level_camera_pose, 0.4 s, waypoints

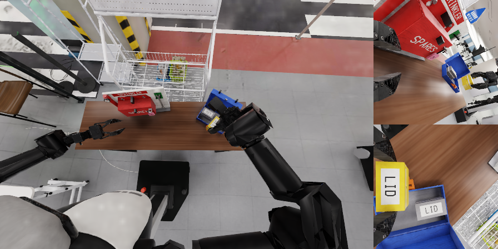R 162 672 182, -19 97 17, 67 0 74, 83. L -398 705 185, 89 26 37, 24 41 -88, 43. Camera 854, 0 97 26, 100 0 0
R541668295481597517567500574083 L400676296589526537524541412043

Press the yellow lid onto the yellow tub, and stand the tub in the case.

R556677303478596515558500582041
